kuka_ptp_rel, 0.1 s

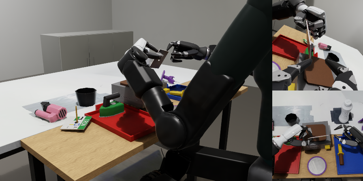R joints -27 -30 20 -7 7 -2 16, 444 -65 198, 13 98 -14, 89 -6 45, 24, tips 21 74 203, 17 117 202, 3 69 135, -20 76 137, -43 84 138. L joints -30 12 3 -12 10 2 -48, 413 38 210, -17 -97 -19, 89 -24 39, 2, tips 7 98 182, 9 124 177, 20 97 133, 42 104 129, 65 111 125. Camera -164 746 349, 67 -68 -29, -72 -70 0

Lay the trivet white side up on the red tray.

R: PTP_REL {A1 -1.43, A2 -0.58, A3 1.06, A4 0.47, A5 -2.25, A6 0.42, A7 0.71}
R: GRIP(30.0)
L: PTP_REL {A1 1.29, A2 1.55, A3 0.68, A4 -3.84, A5 1.59, A6 1.79, A7 -0.32}
L: GRIP(0.0)
